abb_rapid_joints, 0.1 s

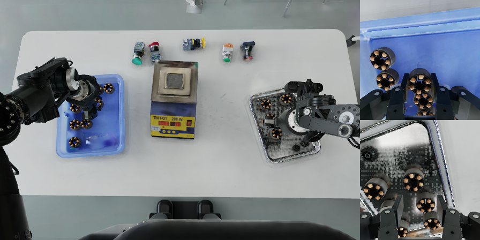R joints 91 -34 -44 89 -24 12 -26, 353 -276 60, 18 0 -98, 7 100 2, 49. L joints -82 22 43 -51 -56 9 37, 428 303 34, 13 0 -99, -99 0 -13, 34. Camera 135 1 859, 28 3 -96, 2 -100 -3
T_ROB_R: MoveAbsJ [90.6,-34.0,-43.9,88.7,-24.3,12.1,-25.9], vmax, fine, tool0;
T_ROB_R: g_MoveTo 48.8;
T_ROB_L: MoveAbsJ [-82.3,21.6,43.1,-51.3,-55.6,9.0,36.7], vmax, fine, tool0;
T_ROB_L: g_MoveTo 34.4;

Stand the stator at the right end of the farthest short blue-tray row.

T_ROB_R: MoveAbsJ [89.6,-33.8,-44.6,88.1,-25.5,11.8,-25.5], vmax, fine, tool0;
T_ROB_R: g_MoveTo 48.9;
T_ROB_L: MoveAbsJ [-80.7,21.0,43.1,-49.4,-56.0,8.8,36.9], vmax, fine, tool0;
T_ROB_L: g_MoveTo 22.3;
